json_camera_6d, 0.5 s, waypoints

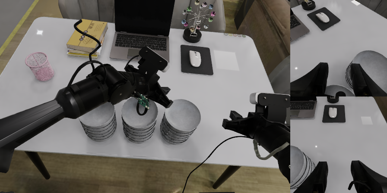R 270 54 527, -1 -27 96, 100 8 3, 34. L 42 -33 564, 52 -4 86, 67 64 -37, 33. Camera 691, 7 -55 -83
{"right": {"position": [0.270, 0.054, 0.527], "rotation": [0.085, -0.960, -0.268, 0.996, 0.080, 0.029], "gripper": 0.034}, "left": {"position": [0.042, -0.033, 0.564], "rotation": [0.531, -0.768, -0.359, 0.672, 0.639, -0.373], "gripper": 0.033}}

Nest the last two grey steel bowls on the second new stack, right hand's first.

{"done": true}
